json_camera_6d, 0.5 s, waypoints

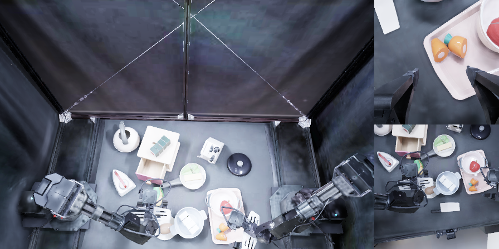R 179 428 1090, -51 37 78, 38 -72 59, 67. L -131 308 1149, 5 -31 95, -100 -3 5, 65. Camera 1242, 2 -45 -89
{"right": {"position": [0.179, 0.428, 1.090], "rotation": [-0.774, -0.591, -0.227, 0.375, -0.718, 0.587], "gripper": 0.067}, "left": {"position": [-0.131, 0.308, 1.149], "rotation": [-0.009, 0.950, 0.313, -0.998, -0.026, 0.049], "gripper": 0.065}}

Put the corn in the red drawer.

{"right": {"position": [0.179, 0.428, 1.090], "rotation": [-0.774, -0.592, -0.226, 0.376, -0.717, 0.588], "gripper": 0.067}, "left": {"position": [-0.122, 0.327, 1.148], "rotation": [0.049, 0.913, 0.404, -0.999, 0.034, 0.043], "gripper": 0.066}}
